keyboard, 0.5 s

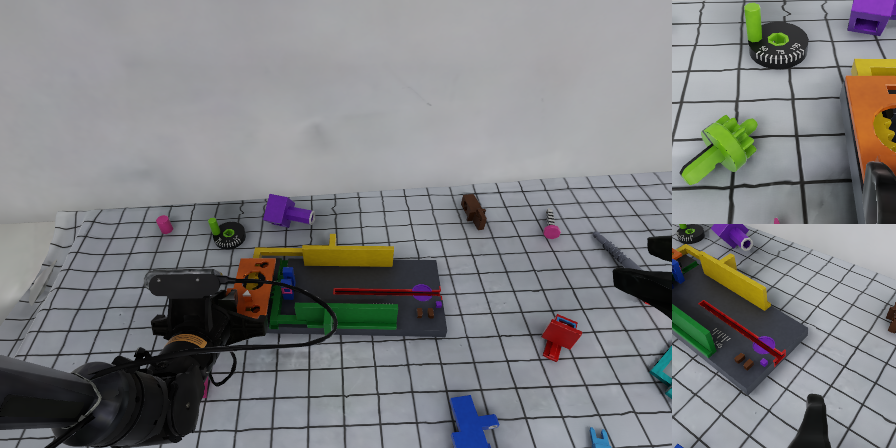R 301 341 261, -51 52 69, 80 0 59, 59. L -174 500 333, 4 50 87, 100 -1 -4, 10. Camera 577, -3 72 69, 100 4 0

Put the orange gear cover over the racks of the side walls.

L> d2 f5 x10
